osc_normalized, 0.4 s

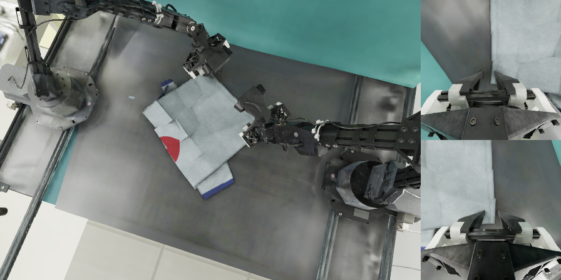R 108 -133 21, 35 23 -91, 81 -56 17, 35. L 239 42 21, -7 -42 -91, -82 53 -19, 31. Camera -167 -59 804, 22 6 -97, 29 -96 1

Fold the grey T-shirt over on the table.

[-0.004, -0.027, 0.010, 0.000, 0.000, 0.000, 0.12, -0.007, 0.029, 0.014, 0.000, 0.000, 0.000, 0.21]
